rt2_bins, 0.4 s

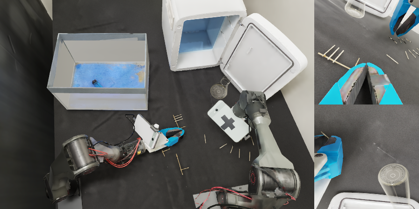R 298 -337 37, 1 1 -100, 74 67 1, 12. L 261 -132 19, 47 -80 -38, -69 -60 40, 0. Camera 20 -30 968, 36 1 -93, 7 -100 1

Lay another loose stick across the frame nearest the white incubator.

0 124 102 125 127 131 139 230 128 128 128 128 128 128 255
